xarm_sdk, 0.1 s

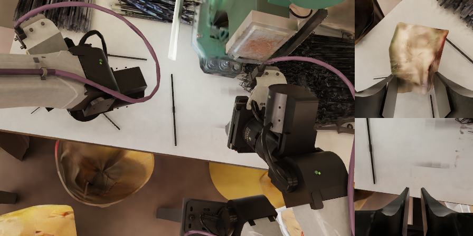R 186 -267 108, 59 9 -80, 16 -99 1, 17. L 240 99 62, 55 51 -66, 71 -70 6, 52. Camera 3 -16 703, 29 -21 -94, 10 -96 24
right.set_servo_cartesian([186.0, -267.3, 108.3, 179.5, -36.6, 9.3])
right.set_gripper_position(168)
left.set_servo_cartesian([239.7, 98.7, 61.6, 175.2, -48.4, 48.8])
left.set_gripper_position(504)

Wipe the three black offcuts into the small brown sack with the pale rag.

right.set_servo_cartesian([185.9, -267.4, 108.2, 179.5, -36.5, 9.3])
right.set_gripper_position(177)
left.set_servo_cartesian([233.5, 130.4, 62.2, 180.8, -47.7, 48.1])
left.set_gripper_position(110)
